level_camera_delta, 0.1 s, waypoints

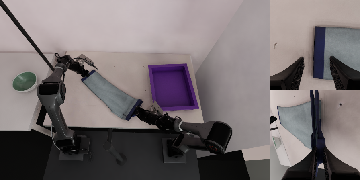R 27 869 298, -57 70 44, 56 72 -41, 12. L -333 889 594, 18 95 25, 80 1 -60, 53. Camera 936, 2 89 46, 100 -2 0

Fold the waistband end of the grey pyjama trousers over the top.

R500500501500500500488 L506505507501501500495
